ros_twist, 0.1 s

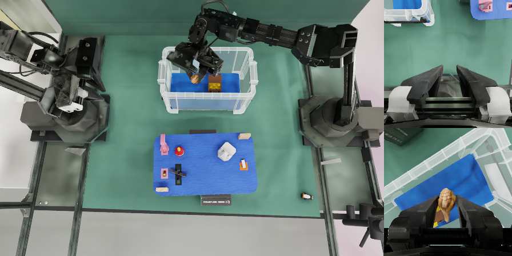R 99 32 157, -32 12 -94, 50 86 -6, 28. L -34 275 312, 0 -42 -91, -100 -1 1, 21. Camera -302 24 873, 30 2 -95, 2 -100 -1

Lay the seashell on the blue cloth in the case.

right_twist: {linear: {x: 0.003, y: 0.005, z: -0.001}, angular: {x: 0.00, y: -0.03, z: 0.04}}
right_gripper: {position: 0.021}
left_twist: {linear: {x: 0.000, y: 0.000, z: 0.000}, angular: {x: 0.00, y: 0.00, z: 0.00}}
left_gripper: {position: 0.021}
